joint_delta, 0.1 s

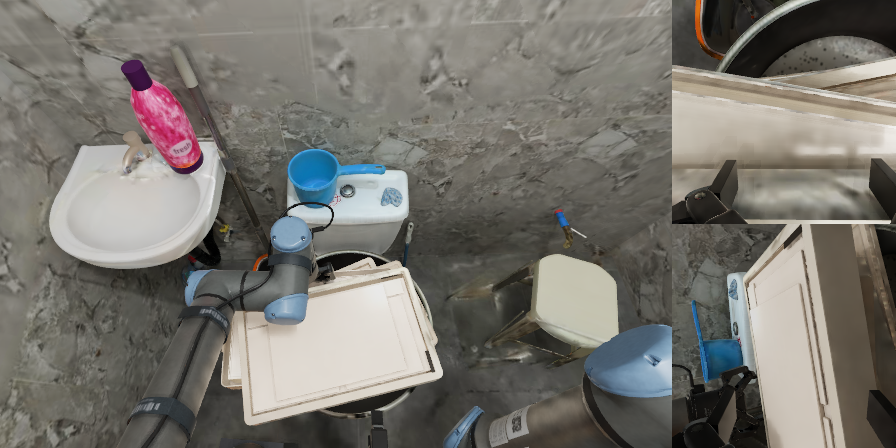R joints 41 -70 -127 -124 47 241, 141 12 859, 88 3 -47, -47 1 -88, 87. L joints -88 -89 -119 -63 90 -16, 443 188 752, 0 0 -100, 29 -96 0, 88. Camera 146 58 1649, 48 7 -87, 7 -100 -4

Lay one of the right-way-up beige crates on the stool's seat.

R536395451478399631500
